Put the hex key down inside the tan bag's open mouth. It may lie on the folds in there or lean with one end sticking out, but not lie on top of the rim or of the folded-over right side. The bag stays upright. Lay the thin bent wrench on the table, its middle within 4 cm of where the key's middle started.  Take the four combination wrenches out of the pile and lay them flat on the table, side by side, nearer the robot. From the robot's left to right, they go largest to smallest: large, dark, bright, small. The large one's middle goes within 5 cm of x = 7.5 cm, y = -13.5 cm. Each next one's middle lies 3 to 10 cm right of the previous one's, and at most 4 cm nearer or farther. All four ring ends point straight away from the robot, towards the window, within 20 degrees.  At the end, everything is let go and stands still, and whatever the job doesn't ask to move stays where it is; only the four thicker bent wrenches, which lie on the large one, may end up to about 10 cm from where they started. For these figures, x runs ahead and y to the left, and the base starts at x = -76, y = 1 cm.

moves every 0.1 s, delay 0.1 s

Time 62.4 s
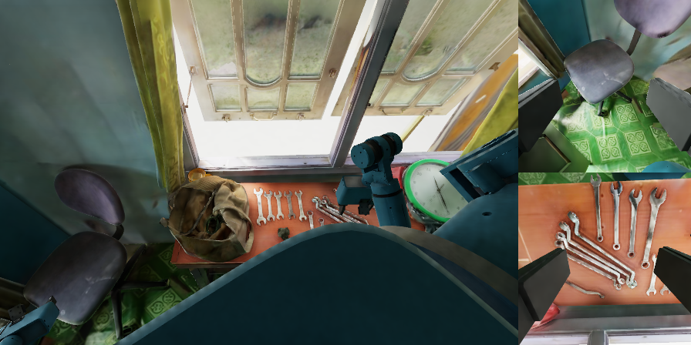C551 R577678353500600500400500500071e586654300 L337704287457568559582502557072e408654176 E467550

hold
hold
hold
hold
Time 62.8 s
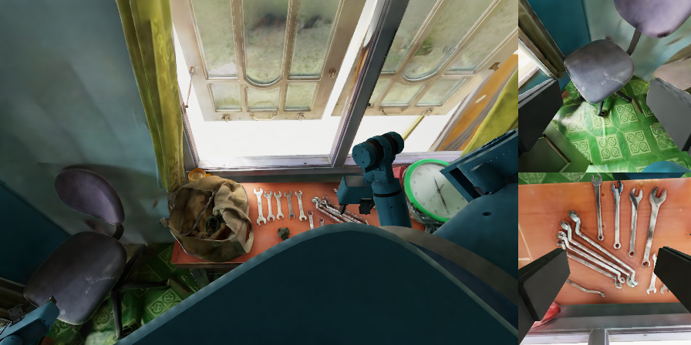C551 R577678354500600500400500500072e586654301 L337704287457568559582502557072e408654176 E467550

hold
hold
hold
hold
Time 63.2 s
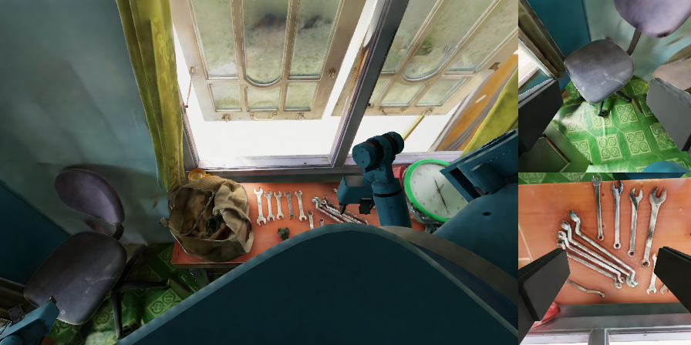C551 R577678354500600500400500500072e586654301 L337704287457568559582502557072e408654176 E467550

hold
hold
hold
hold
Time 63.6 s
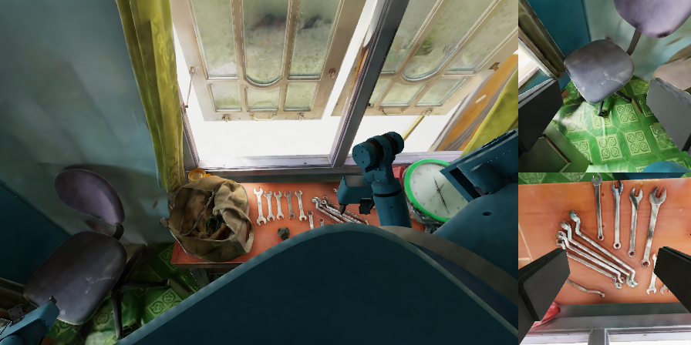C551 R577678354500600500400500500072e586654301 L337704287457568559582502557072e408654176 E467550

done
